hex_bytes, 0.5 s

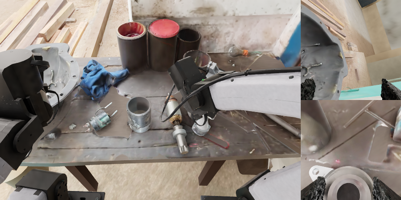R 169 487 394, 38 70 61, 81 6 -58, 53. L -311 313 351, -56 18 81, 26 -89 38, 72. Camera 567, -1 78 63, 100 1 0

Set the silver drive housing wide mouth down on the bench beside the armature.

8077E17F18138117EADD77FE7FD801800800800388
